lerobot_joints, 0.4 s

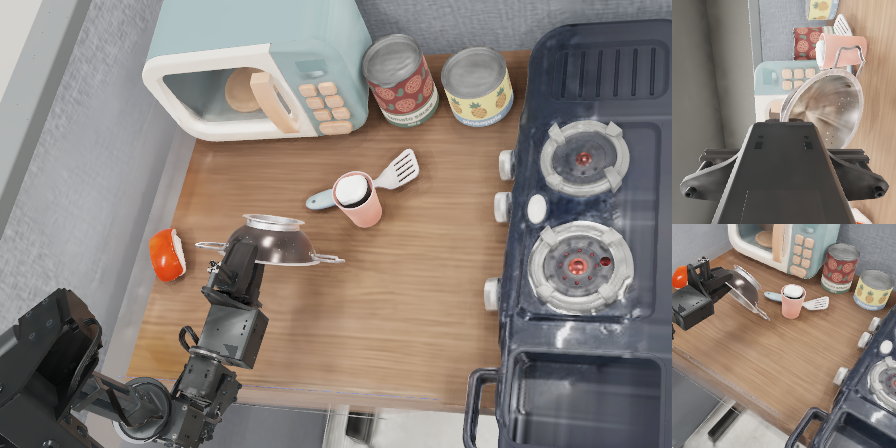R joints 45 22 61 -126 88 -92, 283 103 98, 99 -11 1, 1 3 -100, 7. Camera -10 -266 762, 41 36 -83, 19 -93 -31
{"j1.pos": 45.1, "j2.pos": 21.8, "j3.pos": 60.6, "j4.pos": -125.9, "j5.pos": 88.2, "j6.pos": -91.8, "grip.pos": 13}

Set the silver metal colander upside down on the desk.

{"j1.pos": 46.0, "j2.pos": 23.2, "j3.pos": 63.2, "j4.pos": -126.0, "j5.pos": 86.7, "j6.pos": -90.6, "grip.pos": 43}
